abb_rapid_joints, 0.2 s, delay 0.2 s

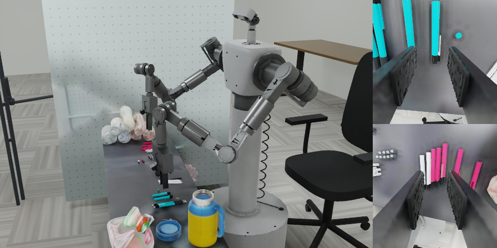R joints 146 -79 -106 -92 41 132 33, 458 -248 125, 9 17 -98, 1 -99 -17, 23. L joints -128 -91 130 -88 -27 118 -47, 529 263 58, -4 1 -100, -1 -100 0, 31. Camera 943 1677 866, -32 -88 -34, -94 34 0
T_ROB_R: MoveAbsJ [145.6,-78.7,-105.9,-92.3,41.2,132.2,32.9], vmax, fine, tool0;
T_ROB_R: g_MoveTo 23.1;
T_ROB_L: MoveAbsJ [-127.6,-90.8,130.3,-87.8,-27.3,118.0,-46.6], vmax, fine, tool0;
T_ROB_L: g_MoveTo 30.9;

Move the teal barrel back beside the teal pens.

Stop;
